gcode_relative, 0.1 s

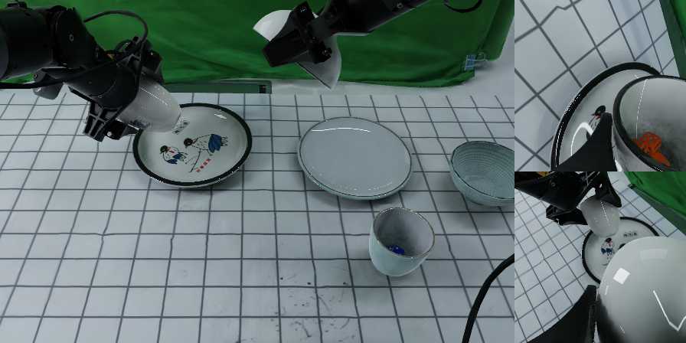R 453 -33 249, 33 65 -68, 83 -55 -13, 96. L 514 183 101, 55 -19 -81, 69 -44 57, 75. Camera 20 13 505, 67 0 -74, 1 -100 1

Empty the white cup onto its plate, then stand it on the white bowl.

T1 G91 G1 X0.0 Y0.0 Z0.0 A0.0 B0.0 C0.0 S55.1
T2 G91 G1 X1.4 Y-14.1 Z-1.3 A-1.4 B3.0 C2.2 S35.2
